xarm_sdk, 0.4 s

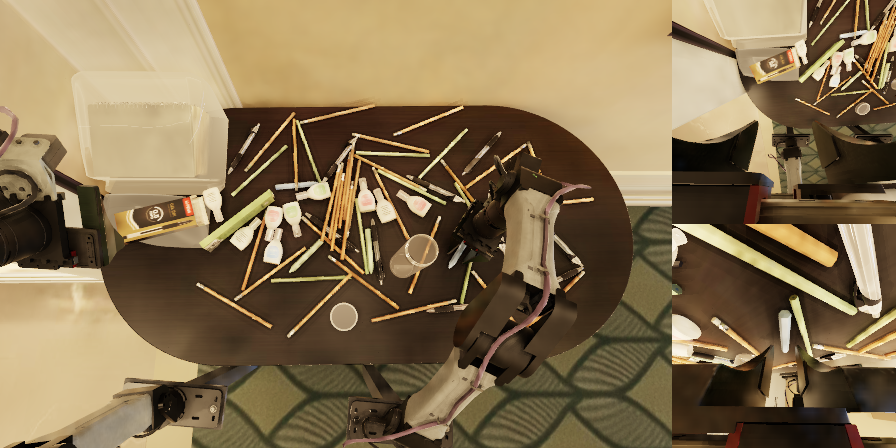R 351 -343 21, -13 9 -99, -52 -86 -1, 34. L 276 275 303, 47 -1 -88, 1 -100 2, 87. Camera 195 -85 822, 24 2 -97, 8 -100 0
right.set_servo_cartesian([350.9, -343.5, 20.5, -179.5, 9.1, -31.0])
right.set_gripper_position(328)
left.set_servo_cartesian([275.7, 275.4, 302.9, 178.8, -27.9, 1.3])
left.set_gripper_position(850)

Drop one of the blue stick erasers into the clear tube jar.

right.set_servo_cartesian([350.9, -343.5, 11.4, -179.7, 10.4, -30.6])
right.set_gripper_position(323)
